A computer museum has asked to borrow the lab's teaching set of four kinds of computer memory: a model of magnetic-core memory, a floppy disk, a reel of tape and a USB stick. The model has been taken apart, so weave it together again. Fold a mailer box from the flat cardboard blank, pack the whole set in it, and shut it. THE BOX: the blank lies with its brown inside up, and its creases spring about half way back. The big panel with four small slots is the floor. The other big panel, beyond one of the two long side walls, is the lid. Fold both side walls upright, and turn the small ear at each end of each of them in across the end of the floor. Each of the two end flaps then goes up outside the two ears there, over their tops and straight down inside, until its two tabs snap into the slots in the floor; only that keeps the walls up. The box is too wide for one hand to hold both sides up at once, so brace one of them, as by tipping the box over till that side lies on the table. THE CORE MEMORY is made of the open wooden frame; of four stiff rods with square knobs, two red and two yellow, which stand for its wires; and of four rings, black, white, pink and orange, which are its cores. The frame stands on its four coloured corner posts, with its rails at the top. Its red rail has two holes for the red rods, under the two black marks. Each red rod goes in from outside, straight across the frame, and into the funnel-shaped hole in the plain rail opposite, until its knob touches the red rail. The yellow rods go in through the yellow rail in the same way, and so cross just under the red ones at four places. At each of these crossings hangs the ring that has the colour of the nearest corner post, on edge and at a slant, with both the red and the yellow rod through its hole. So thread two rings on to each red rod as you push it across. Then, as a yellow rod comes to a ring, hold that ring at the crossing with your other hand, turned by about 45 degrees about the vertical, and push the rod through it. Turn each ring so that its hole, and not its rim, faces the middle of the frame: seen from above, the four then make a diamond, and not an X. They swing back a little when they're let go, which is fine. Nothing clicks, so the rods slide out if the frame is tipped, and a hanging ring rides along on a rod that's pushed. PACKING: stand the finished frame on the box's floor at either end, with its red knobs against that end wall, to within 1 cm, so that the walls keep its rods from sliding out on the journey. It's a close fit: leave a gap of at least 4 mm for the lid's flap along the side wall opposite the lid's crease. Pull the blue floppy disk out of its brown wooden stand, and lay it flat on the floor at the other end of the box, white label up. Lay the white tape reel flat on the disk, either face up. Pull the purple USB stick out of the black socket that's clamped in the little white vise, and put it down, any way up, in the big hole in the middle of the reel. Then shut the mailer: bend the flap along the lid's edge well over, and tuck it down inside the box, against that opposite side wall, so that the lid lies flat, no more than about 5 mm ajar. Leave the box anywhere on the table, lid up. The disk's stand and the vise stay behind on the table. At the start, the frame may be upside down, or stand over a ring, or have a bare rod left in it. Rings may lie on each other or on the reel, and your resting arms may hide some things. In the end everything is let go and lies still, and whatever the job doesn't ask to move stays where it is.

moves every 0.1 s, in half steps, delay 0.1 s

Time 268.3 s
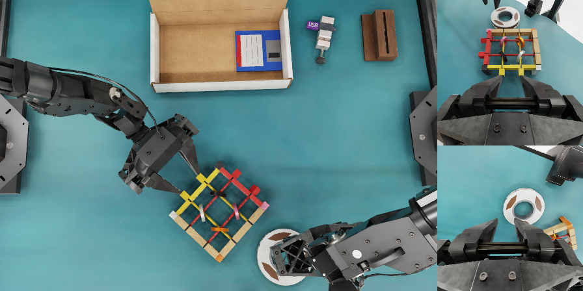C578 R542683239501600502404502472036 L489685267556564447432499427041

R492498483
R494498484
R495498485
R494496484
R495498490
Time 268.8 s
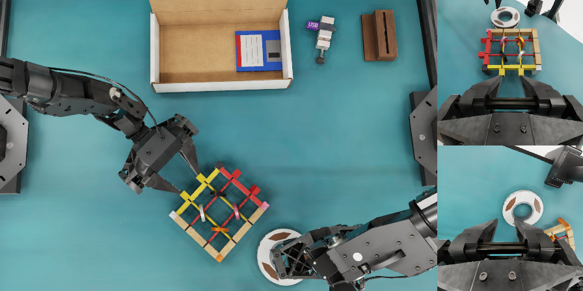C578 R542683238501600502404501472036 L489685267556564447432499427041

R497498493
hold
hold
hold
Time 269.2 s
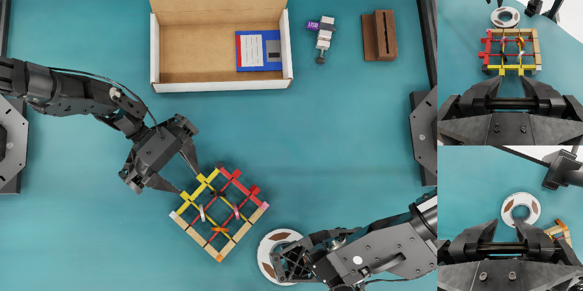C578 R541683237500600501404500471036 L489685267556564447432499427041

hold
R500516500500500500509
R498528499502500501509
R501532498502500501505
R504524500
R507522504
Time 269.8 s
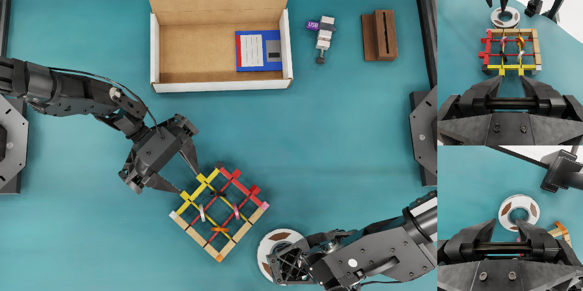C578 R540686235498600501404499471044 L489685267556564447432499427041

R509524508
R511526509
R509524508
R509526508
